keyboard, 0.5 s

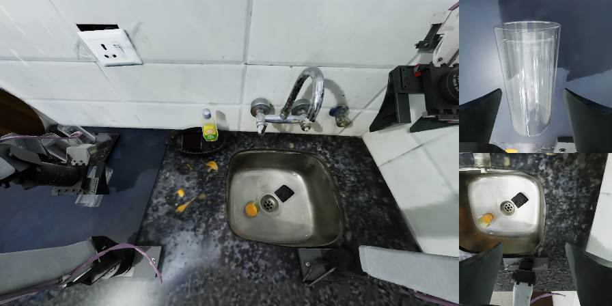R 360 247 216, 1 90 43, 100 0 -2, 87. L -469 507 151, -2 96 26, 100 2 1, 86. Camera 543, 0 86 51, 100 0 0

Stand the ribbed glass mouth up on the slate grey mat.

L> d1 r1 s9 i21 l1
